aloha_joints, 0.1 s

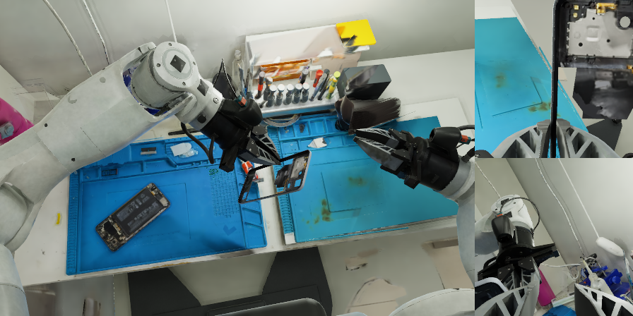R joints -117 -56 119 -96 55 22 78, 321 -275 254, 51 85 13, 78 -39 -49, 24. L joints 19 -65 -7 -83 -43 21 -67, 324 -117 216, -45 -68 -58, -88 45 15, 4. Camera 99 -12 834, 36 -6 -93, -16 -99 0
[0.331, -1.140, -0.116, -1.446, -0.749, 0.365, -1.165, 0.05, -2.035, -0.969, 2.085, -1.673, 0.965, 0.384, 1.359, 0.30]

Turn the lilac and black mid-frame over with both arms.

[0.371, -1.118, -0.178, -1.445, -0.851, 0.434, -1.108, 0.00, -2.022, -0.963, 2.025, -1.656, 1.038, 0.368, 1.384, 0.23]
